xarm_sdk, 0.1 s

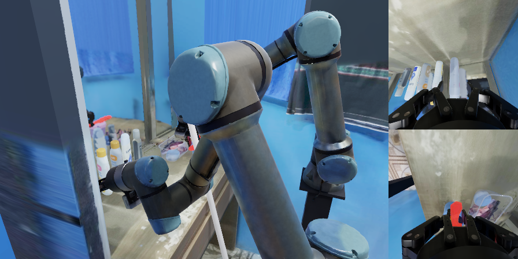R 528 -209 91, 1 -43 -91, 100 2 0, 34. L 668 219 123, 83 -24 -50, 28 96 0, 67. Camera 92 791 645, 36 -84 -41, -92 -40 0
right.set_servo_cartesian([527.8, -208.9, 91.0, 179.7, 25.2, 90.7])
right.set_gripper_position(328)
left.set_servo_cartesian([668.4, 219.5, 122.8, -179.9, 60.0, 164.0])
left.set_gripper_position(654)

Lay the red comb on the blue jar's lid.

right.set_servo_cartesian([526.2, -208.8, 86.1, 180.5, 25.1, 91.1])
right.set_gripper_position(553)
left.set_servo_cartesian([668.3, 219.4, 122.7, -179.9, 60.1, 164.0])
